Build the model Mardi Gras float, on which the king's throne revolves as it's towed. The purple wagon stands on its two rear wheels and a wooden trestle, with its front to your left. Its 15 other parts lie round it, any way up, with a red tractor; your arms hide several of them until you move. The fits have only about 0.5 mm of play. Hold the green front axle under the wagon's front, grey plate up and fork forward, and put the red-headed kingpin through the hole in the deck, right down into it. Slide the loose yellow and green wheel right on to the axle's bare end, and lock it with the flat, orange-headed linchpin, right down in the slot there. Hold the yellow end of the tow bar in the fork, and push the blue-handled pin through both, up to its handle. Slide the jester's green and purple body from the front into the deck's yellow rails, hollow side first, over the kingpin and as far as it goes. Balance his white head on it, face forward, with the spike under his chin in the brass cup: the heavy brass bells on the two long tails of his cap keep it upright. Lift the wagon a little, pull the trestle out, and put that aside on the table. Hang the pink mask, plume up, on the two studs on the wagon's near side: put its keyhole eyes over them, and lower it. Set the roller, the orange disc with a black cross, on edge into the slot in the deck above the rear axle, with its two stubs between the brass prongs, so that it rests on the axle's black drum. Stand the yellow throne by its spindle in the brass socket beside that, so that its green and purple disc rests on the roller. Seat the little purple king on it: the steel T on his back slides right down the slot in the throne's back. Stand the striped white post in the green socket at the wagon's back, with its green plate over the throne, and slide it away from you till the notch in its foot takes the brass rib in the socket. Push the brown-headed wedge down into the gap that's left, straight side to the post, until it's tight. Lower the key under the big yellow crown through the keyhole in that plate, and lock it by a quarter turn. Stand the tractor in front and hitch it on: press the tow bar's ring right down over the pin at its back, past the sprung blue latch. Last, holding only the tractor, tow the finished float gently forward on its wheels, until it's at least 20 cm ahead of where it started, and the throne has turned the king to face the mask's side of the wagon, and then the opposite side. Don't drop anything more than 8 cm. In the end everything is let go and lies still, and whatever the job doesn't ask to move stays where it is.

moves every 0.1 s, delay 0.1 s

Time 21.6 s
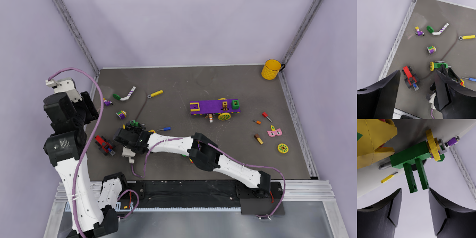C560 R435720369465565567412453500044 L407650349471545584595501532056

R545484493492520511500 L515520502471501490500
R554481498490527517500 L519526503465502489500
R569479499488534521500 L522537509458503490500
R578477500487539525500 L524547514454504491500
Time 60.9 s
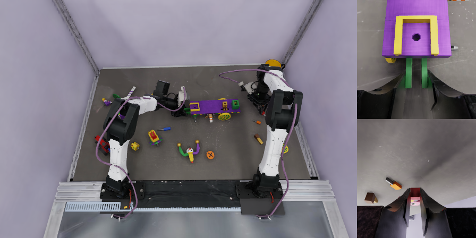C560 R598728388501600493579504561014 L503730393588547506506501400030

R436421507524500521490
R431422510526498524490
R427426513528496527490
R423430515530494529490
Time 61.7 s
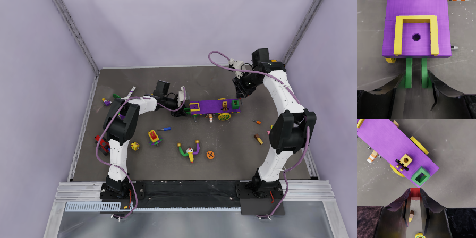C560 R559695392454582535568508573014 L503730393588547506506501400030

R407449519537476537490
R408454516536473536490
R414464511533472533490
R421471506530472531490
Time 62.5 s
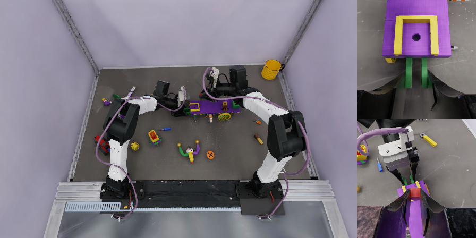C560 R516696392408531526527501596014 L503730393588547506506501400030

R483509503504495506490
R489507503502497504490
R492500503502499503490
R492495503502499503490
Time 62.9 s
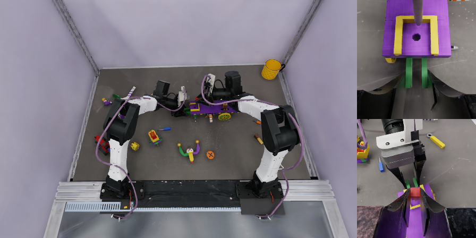C560 R513704392406528521523502597014 L503730393588547506506501400030

R492490504503499503490
R492489504503499502490
R492490504503499502490
R492490504502499502490
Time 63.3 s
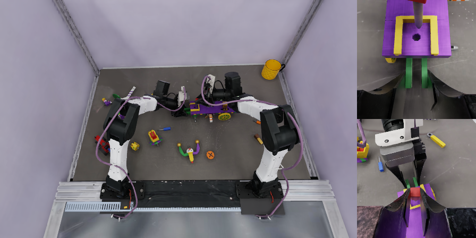C560 R512704392406527521522502597014 L503730393588547506506501400030

R493490504502499502490
R496491505
R498491506
R499492505
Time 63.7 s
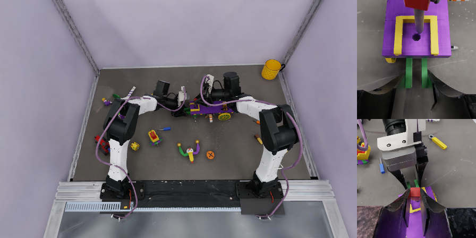C560 R511703392406526520522502598014 L503730393588547506505501400030

R500495503
hold
hold
hold
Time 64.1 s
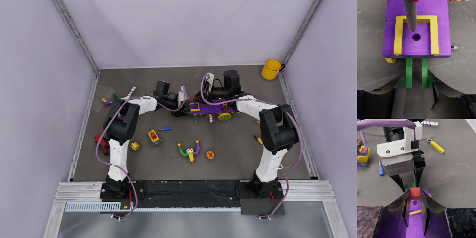C560 R510702393405525520521501598014 L503730393588547506505501400030

R500503500
R499504500501500500490
R500506499
R500508499
R501510497
R501513495498500499490
R501514494
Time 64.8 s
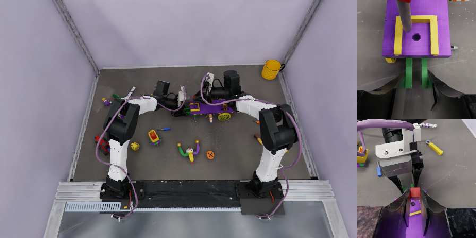C560 R510701394405524521521499598014 L503730393588547506505501400030

R502513494
R502512494
R502511494
R502511494
R502511494
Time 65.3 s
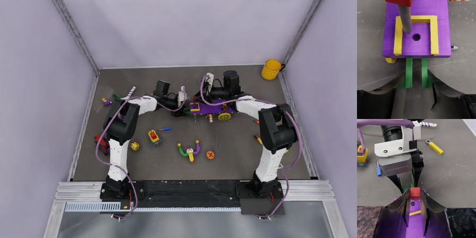C560 R510702393405524521521499598014 L503730393588547506505501400030

R501509495
R501505497
R500502499
hold
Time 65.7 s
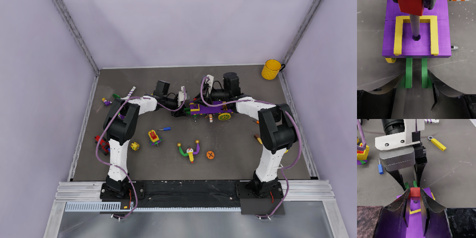C560 R511704392405525520521501598014 L503730393588547506505501400030

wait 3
R499501501
R499503501501500500490
R499504500
R498506500
R498506500
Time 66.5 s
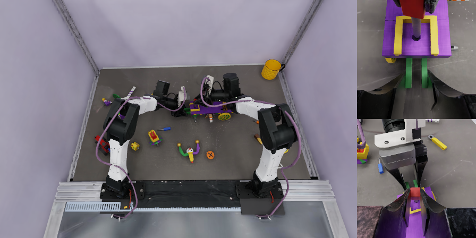C560 R511705392405525520521502598014 L503730393588547506505501400030

R498505501
R499505501
R499507500
R499506500
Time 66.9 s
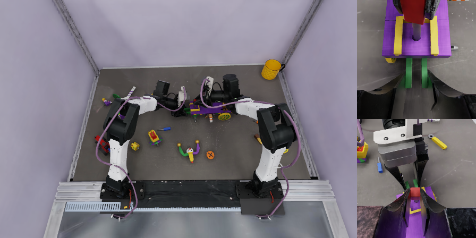C560 R510707392405525520521501598014 L503730393588547505505501400030

R499505500
R499505500
R499505500
R499505500
R499505500
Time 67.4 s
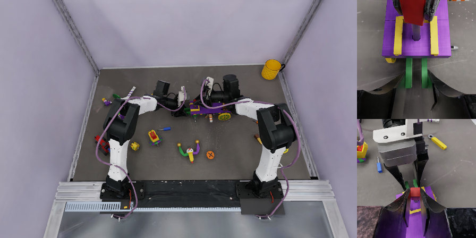C560 R510707392405524520521500598014 L503730393588547505505501400030

R499504500
R499503499
R499503499
R499502499
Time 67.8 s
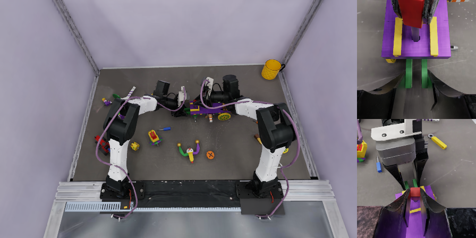C560 R510708392405525520521500598014 L503730393588547505505501400030

hold
R500496499
R500495499
R500495499
R500497500
R500499501
R500501501
R500503501
R500505500
R500507500
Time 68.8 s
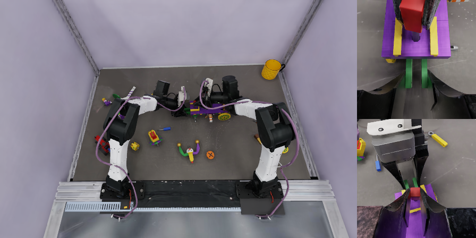C560 R510709392406525521522501598014 L503730393588547505505501400030

R500507500
R500507500
R500505500
R500505500
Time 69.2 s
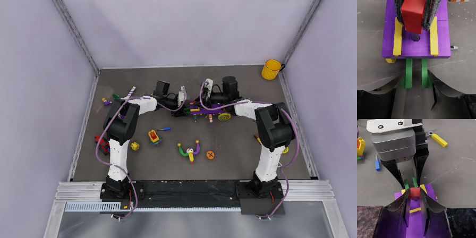C560 R510710392406525521522500598014 L503730393588547505505501400030

R500505500
R500505500
R500504500
R499503500
hold
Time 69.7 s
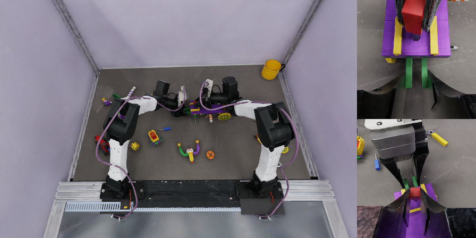C560 R510711392406525521522500598014 L503730393588547505505501400030

hold
R499497500
R500496500
R500496500
R500498500
R500500501502500501490
R501503501
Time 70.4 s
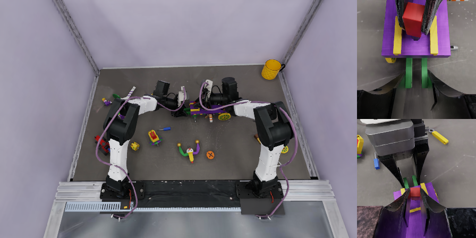C560 R510712392406526521522501598014 L503730393588547505505501400030

R502506502
R502508502
R502510503
R502511502499500500490
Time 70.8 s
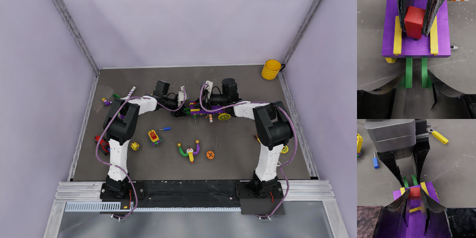C560 R510714392405525521522500598014 L503730393588547505505501400030

R502510501
R502508501
R502506501
R502505501
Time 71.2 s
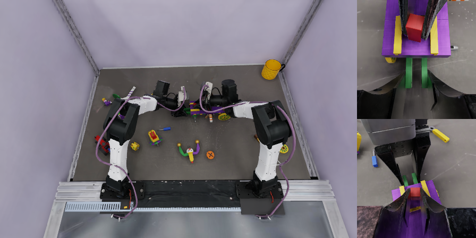C560 R510715392405525521521500598014 L503730393588547505505501400030

R502504501
R502504501
R502504501
R502504501
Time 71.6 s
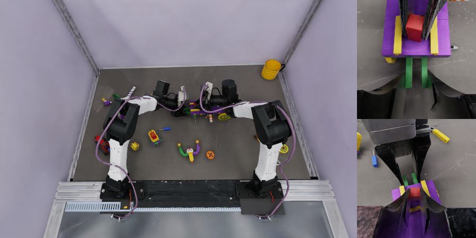C560 R510716392405525520521500598014 L503730393588547505505501400030

R502504501
R502504501
R502503501
R501503501
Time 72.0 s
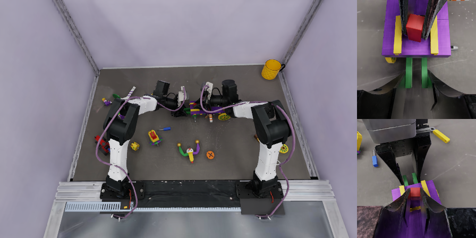C560 R510716392405524520520500598014 L503730393588547505506501400030

R501503501
R501503501
R502503501
R501503501
R501502501
R501502501
R501502501
R501502501
R501501500
R501501500
hold
R501501500499501500515
R501501500499501500515
R501502499499501499514
R500501497499499500506
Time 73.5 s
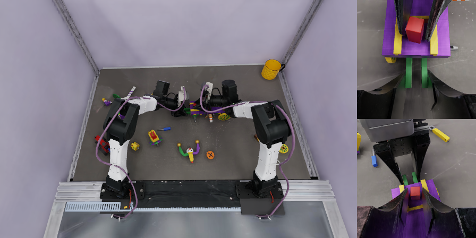C560 R511716392405524520521501598023 L503730393588547506506501400030

R504502496500499499505
R508501494499499499505
R514501492499498499505
R518500489499498499505
R528502486497499498500
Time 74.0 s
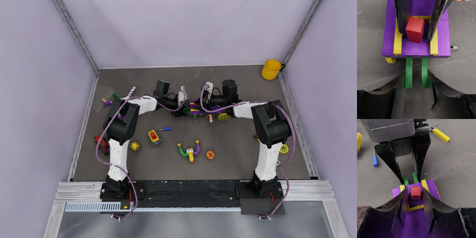C560 R511716392405524520521501598026 L503730393588547506506502400030

R535504482495500497500
R543507472492504493500
R548510462489508489500
R556511445486514483500
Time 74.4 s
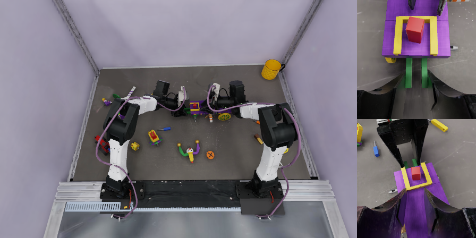C560 R521717388407529522524504597028 L503730393588547506505502400030

R561507435485518478500
R565507428485520473500
R567507427485520471500
R568501435488517469500
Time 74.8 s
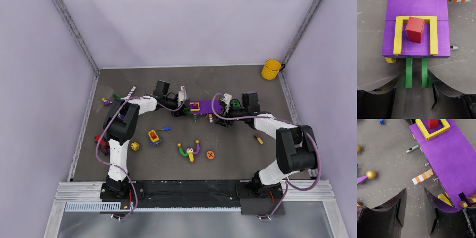C560 R539719369420551532543511590028 L503730393588547506505502400030

R570498439489515468500
R573498445489513466500
R574498447487511465500
R577497457487509464500
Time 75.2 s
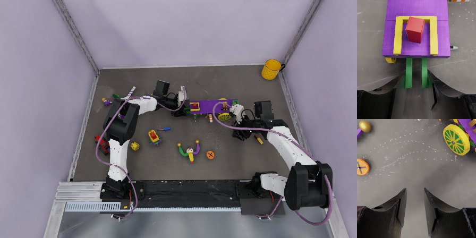C560 R559719351447577536561505579028 L503730393588547506505502400030

R579492467487507463500
R582491479486504462500
R584493486483502462500
R583498494479500464500
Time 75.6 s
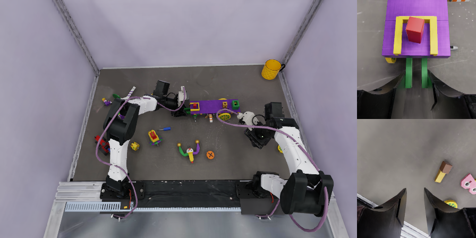C560 R579719341477594526568497573028 L503730393588547506505502400030

R583501499477498466500
R573502507479497472500
R565503512482496477500
R549504517488497484500
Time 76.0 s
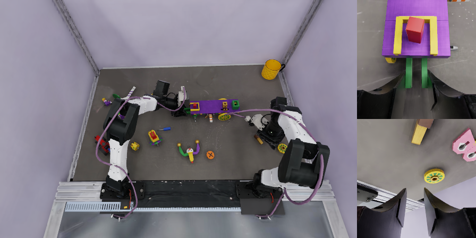C560 R604722338510599495568497573028 L503730393588547506505502400030

R538506519492497488500
R523507516497498494500
R514508513501499497500
R509503511505499499500
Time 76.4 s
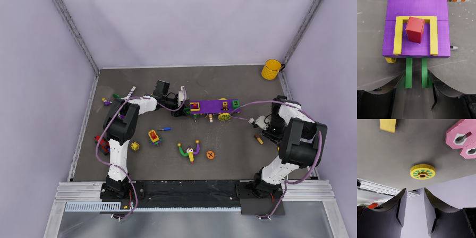C560 R613727339519596479566503575028 L503730393588547506505502400030

R507499512506499499500
R505498511506499499500
R504498510506499499500
R503498509505500499500
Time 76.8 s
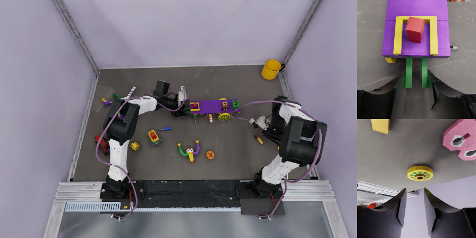C560 R615727339520596480566502575028 L503730393588547506505502400030

R503498509505500500500
R503498507505500500500
R502497506504500500500
R501497505503500500500
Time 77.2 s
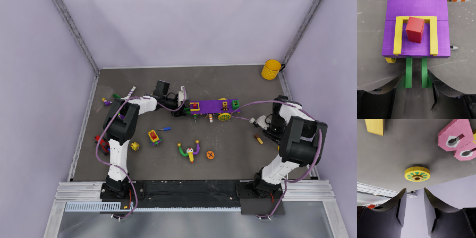C560 R615728340521596482566500575028 L503730393588547506505502400030

R499497504
R499497503
R499497503
R499498503
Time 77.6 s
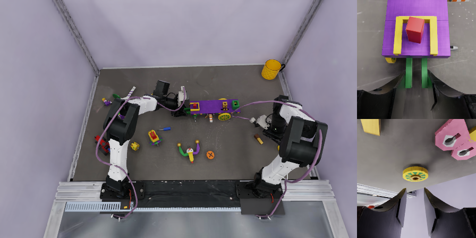C560 R616727341521596483566499575028 L503730393588547506505502400030

R499498502
R500499502
hold
hold
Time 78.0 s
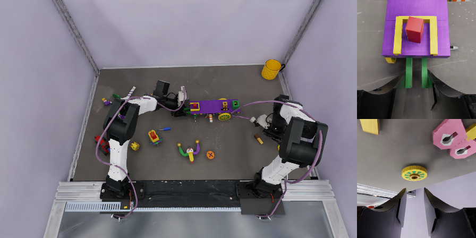C560 R616727341521596484566498575028 L503730393588547506505502400030

hold
hold
hold
R501505497499500502540
R503510496499499503540
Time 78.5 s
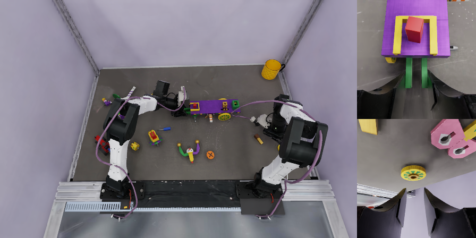C560 R616727342521596484566498575033 L503730393588547505505501400030

R503510497499499502535
R503510497499500501508
R502515497499500501505
R503521496499500501500
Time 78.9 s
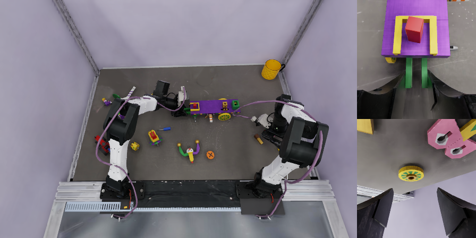C560 R617727342521597486566497575073 L503730393588547505505501400030

R503525494
R503528491497500501500
R502526489496500501500
R501523488495500502500
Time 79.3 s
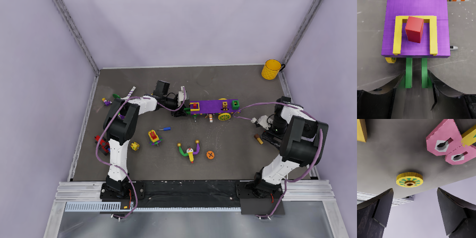C560 R618731342521597486566496575073 L503730393588547505505501400030

R500518489496500501500
R500514490496500501500
R499511491496500501500
R499510492496500501500
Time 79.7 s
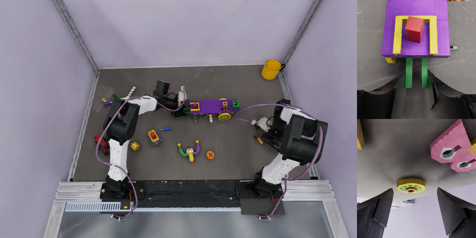C560 R618734341520597486566497575073 L503730393588547505505501400030

R499509492496500501500
R499509492496500501500
R499508492497500501500
R499506493
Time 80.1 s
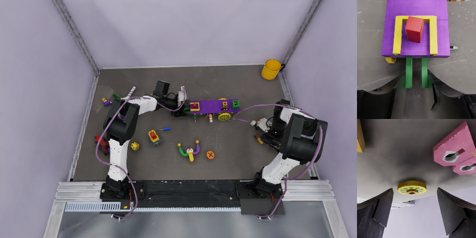C560 R618735340520597484566499575073 L503730393588547505505501400030

R500502497
hold
hold
hold
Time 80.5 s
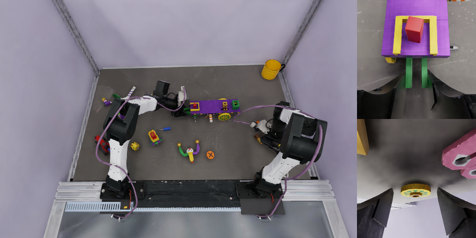C560 R618736339519597483566500575073 L503730393588547505505501400030

hold
R500499501500500500460
R500499501500500500460
R500499500500500500460
R500499500500500500460
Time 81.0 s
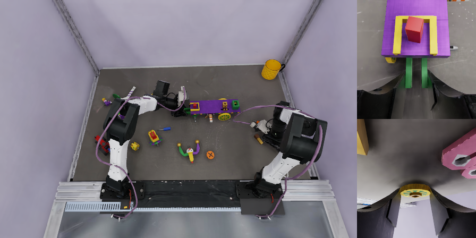C560 R618736339519597483566500575047 L503730393588547505505501400030

R500499500499500500460
R500499499499500500460
R499495498
R499492497498500501490
R498488498
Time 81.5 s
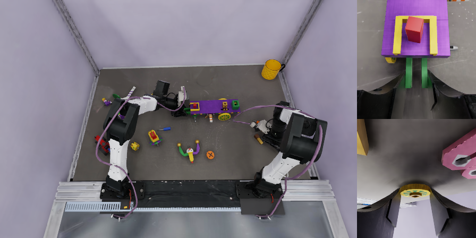C560 R618736339519597483566500575047 L503730393588547505505501400030

R498485499499500500490
R496483501501501498490
R494482500502501497490
R492480501504501496490
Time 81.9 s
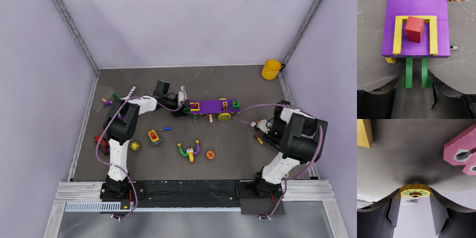C560 R617735338518596481566502575047 L503730393588547505505501400030

R490478503505501495490
R489478503505502493490
R488478502505503493490
R487477501505503492490
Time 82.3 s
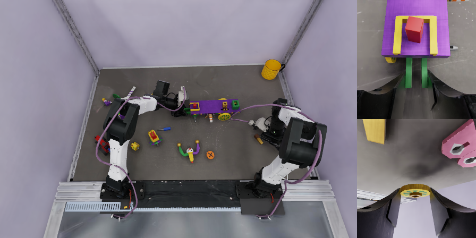C560 R614731340521597485565498576047 L503730393588547505505501400030

R487476501506504491490
R486475502508504490490
R485474502509504489490
R483474502510504489490
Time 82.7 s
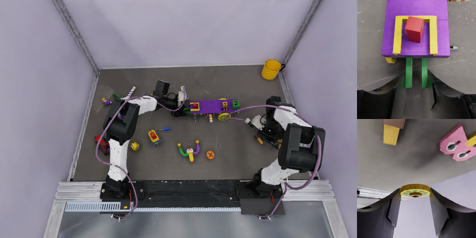C560 R610726341527596490564490576047 L503730393588547505505501400030

R481473502511505488490
R479473503513506488490
R477472504515506488490
R475470506519507488490
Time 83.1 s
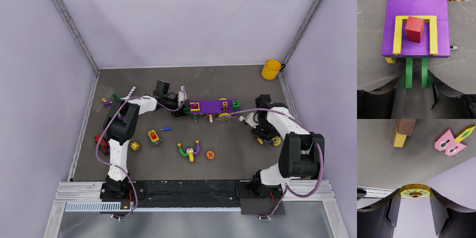C560 R603720343533594498563479575047 L503730393588547505505501400030

R473468509522507488490
R468466513527508489490
R465465516531509491490
R458466520536509494490
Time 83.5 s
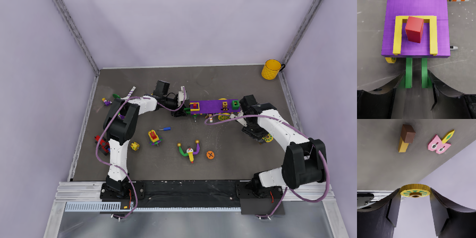C560 R591713346542589515559460570047 L503730393588547505505501400030

R454467522541509497490
R444470527546509502490
R436472532551509508490
R423477538556509518490
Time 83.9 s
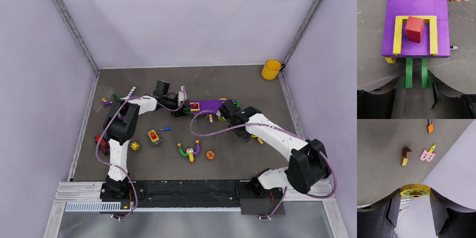C560 R575708350544580541557440556047 L503730393588547505505501400030

R413481542559508525490
R409491540556507532490
R409498536552505536490
R423505528543505535490
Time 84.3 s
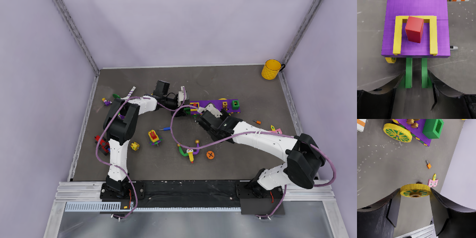C560 R549707358529561573568433529047 L503730393588547505505501400030

R432506523537504534490
R444504520531504531490
R452504516527503529490
R461502514523503526490
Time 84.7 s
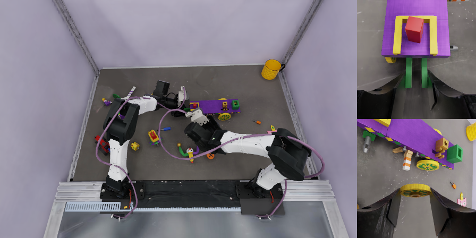C560 R531715362515546588582444515047 L503730393588547505505501400030

R466501511520503525490
R471500510517503522490
R474500508515502520490
R477500507513502519490
